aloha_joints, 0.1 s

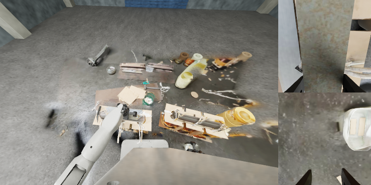R joints 31 -30 9 59 -36 -21 5, 76 -480 183, 14 0 -99, -14 -99 -2, 36. L joints -7 26 -23 -107 -69 22 89, 372 183 503, 0 -1 -100, -99 10 0, 46. Torso joints -473. Base. Camera 161 59 1291, 51 0 -86, 0 -100 0
[-0.123, 0.461, -0.410, -1.864, -1.200, 0.386, 1.548, 0.51, 0.534, -0.519, 0.161, 1.029, -0.627, -0.363, 0.091, 0.40, -0.473, 0.000, 0.000, 0.000]

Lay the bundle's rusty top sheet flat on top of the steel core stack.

[-0.123, 0.456, -0.410, -1.847, -1.200, 0.382, 1.530, 0.33, 0.534, -0.519, 0.161, 1.029, -0.627, -0.363, 0.091, 0.41, -0.473, 0.000, 0.000, 0.000]
